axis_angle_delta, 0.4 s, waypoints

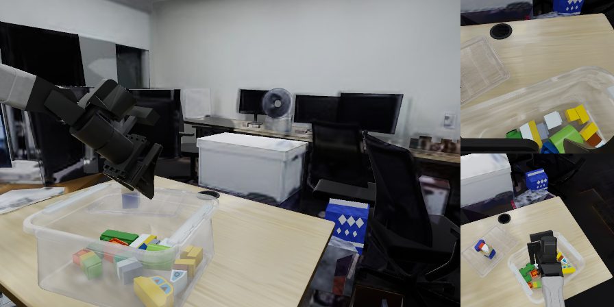R 420 -90 171, 73 -1 -68, -3 -100 -1, 68. Camera 75 -589 401, 79 57 -23, 60 -80 3

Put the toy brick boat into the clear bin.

position: 5.8 14.2 4.8; rotation: -0.03 -0.04 1.00 31.4; gripper: 6.2
